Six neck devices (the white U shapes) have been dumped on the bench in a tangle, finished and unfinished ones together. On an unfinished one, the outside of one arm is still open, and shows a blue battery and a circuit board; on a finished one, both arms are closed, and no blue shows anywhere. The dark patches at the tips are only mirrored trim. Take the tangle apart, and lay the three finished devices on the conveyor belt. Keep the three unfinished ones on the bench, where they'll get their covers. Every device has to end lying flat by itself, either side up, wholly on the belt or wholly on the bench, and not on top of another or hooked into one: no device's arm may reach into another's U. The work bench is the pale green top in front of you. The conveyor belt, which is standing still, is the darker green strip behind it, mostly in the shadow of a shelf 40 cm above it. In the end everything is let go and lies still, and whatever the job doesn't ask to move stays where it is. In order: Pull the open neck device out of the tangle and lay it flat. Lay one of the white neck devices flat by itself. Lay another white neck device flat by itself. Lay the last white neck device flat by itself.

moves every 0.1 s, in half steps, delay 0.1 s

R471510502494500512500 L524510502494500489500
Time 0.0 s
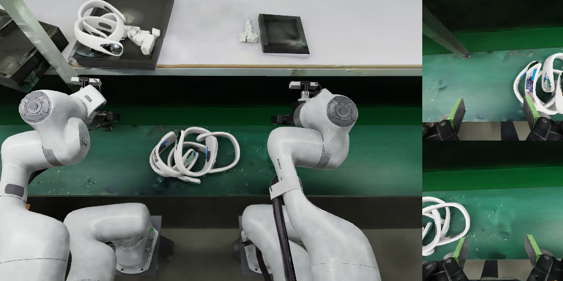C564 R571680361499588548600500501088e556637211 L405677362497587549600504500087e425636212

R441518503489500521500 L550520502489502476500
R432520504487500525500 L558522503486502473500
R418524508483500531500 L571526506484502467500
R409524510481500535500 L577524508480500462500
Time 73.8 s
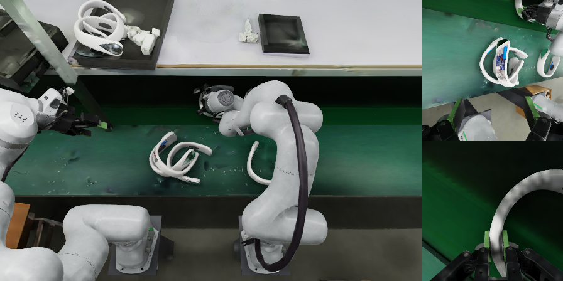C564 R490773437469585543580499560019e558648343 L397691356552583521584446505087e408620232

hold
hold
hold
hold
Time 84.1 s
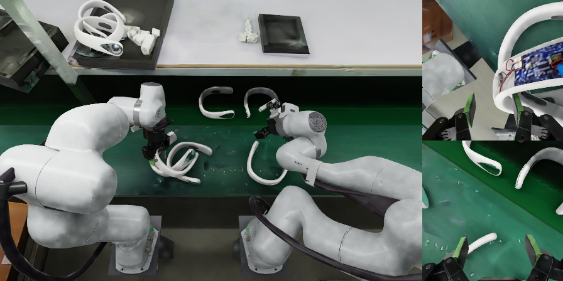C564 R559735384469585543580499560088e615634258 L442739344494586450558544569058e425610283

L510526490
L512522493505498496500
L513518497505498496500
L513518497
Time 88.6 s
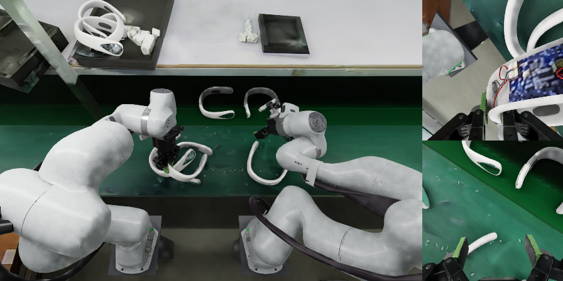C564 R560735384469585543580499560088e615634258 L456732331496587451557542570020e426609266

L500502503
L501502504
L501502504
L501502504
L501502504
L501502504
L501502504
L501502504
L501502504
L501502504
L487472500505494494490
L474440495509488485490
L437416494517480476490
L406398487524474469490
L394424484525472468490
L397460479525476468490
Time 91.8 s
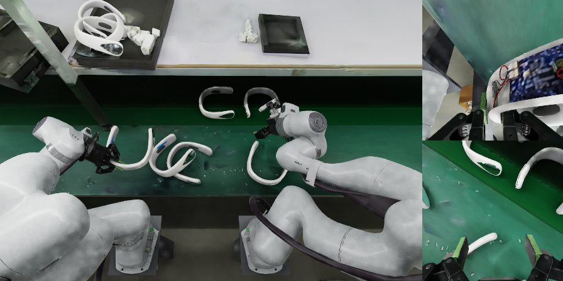C564 R559735384468585543580499560088e615634258 L403739337547588493529492595020e417611255

L439558530503494490490
L451548525501496492490
L447554523499498493490
L444560526501498494490
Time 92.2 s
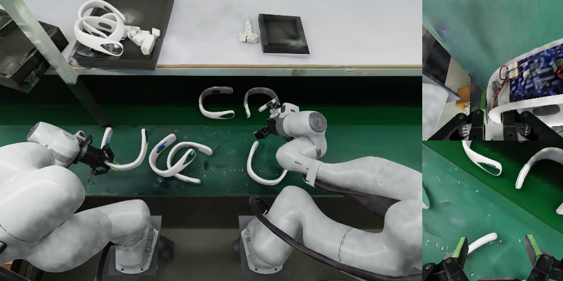C564 R559735384468585543580499560088e615634258 L395745339549587495527490596020e413609267

L438566528501498494490
L452554523501498494490
L450558521
L452558523
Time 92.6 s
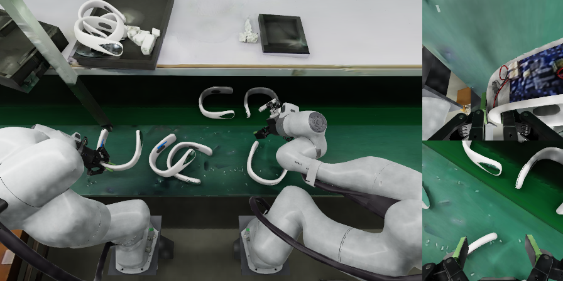C564 R559735384468585543580499560088e615634258 L387753342549587495526490596020e408610281

L453556521
L464544515
L470540513
L476536511
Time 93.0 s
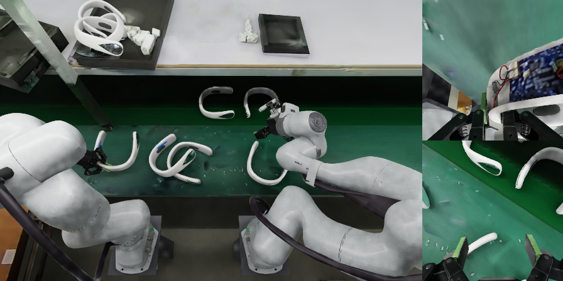C564 R559735384468585543580499560088e615634258 L380760344549587494527491596020e405613293

L477534510505498496490
L479530509505498496490
L482526506503496498490
L488524507503496498490
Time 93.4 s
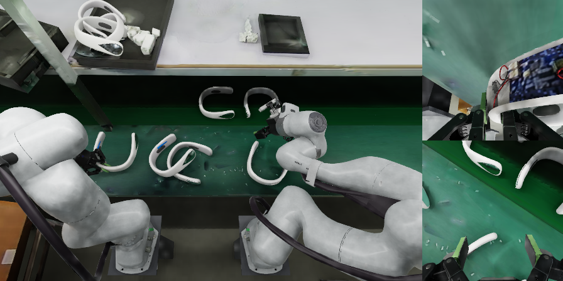C564 R559735384468585543580499560088e615634258 L377764345550587494528491596020e403615300

L492522506503496498490
L495524506505496496490
L495524506505496496490
L496520505505496496490
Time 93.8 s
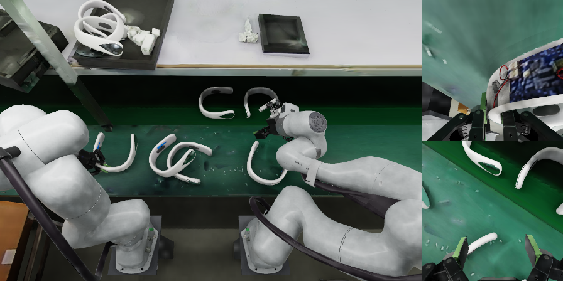C564 R559735384468585543580499560088e615634258 L376767345550587494527491596020e402617303

L498516507
L501510507
L501506507
L502504506
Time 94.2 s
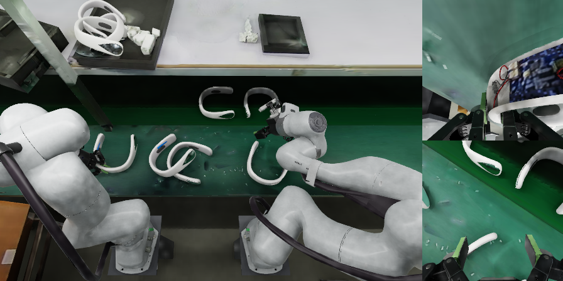C564 R559735384468585543580499560088e615634258 L375769345550587494527491596020e402618305

L502504506505498496490
L502504503
L501504502
hold
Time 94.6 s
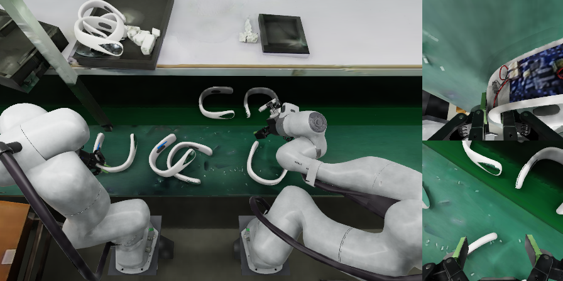C564 R559735384468585543580499560088e615634258 L375769346551586496526489596020e401618305

hold
hold
hold
hold
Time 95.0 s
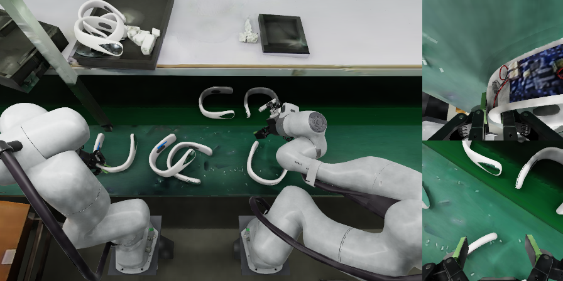C564 R559735384468585543580499560088e615634258 L375770346551586496526489596020e401618306

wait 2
L503498498499500498539
L503498498499500498539
L502498499500500500539
L499500498500498500527
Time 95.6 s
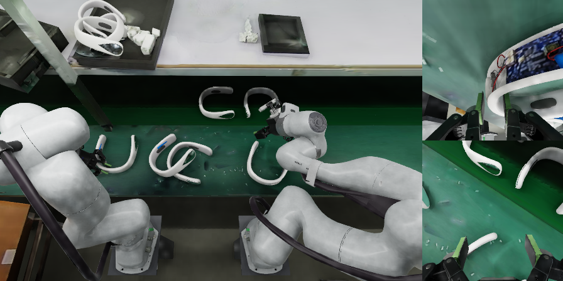C564 R559735384468585543580499560088e615634258 L375769346551586496526489596037e401618306

L500500497498498501514
hold
hold
hold
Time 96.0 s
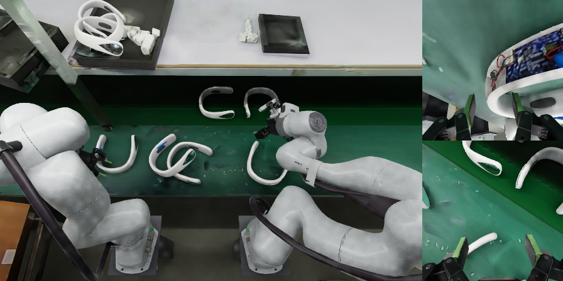C564 R559735384468585543580499560088e615634258 L375769346551586496526489596058e401618306

hold
hold
hold
hold
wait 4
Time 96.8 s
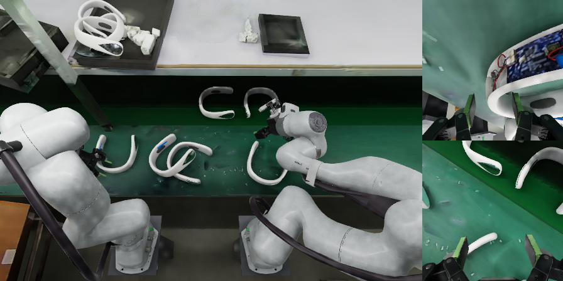C564 R559735384468585543580499560088e615634258 L375769346551586496525489596058e401618306

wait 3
L481470502
L464440503
L459402506503506500500
L461374512503510498500
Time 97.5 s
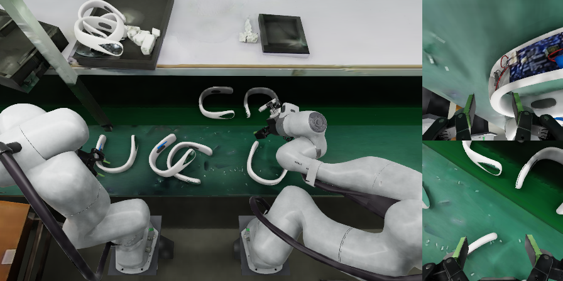C564 R559735384468585543580499560088e615634258 L373767345550586495526491596058e401617304

L507390515503518498500
L549418515503522498500
L584450510502526499500
L576474504500522497500
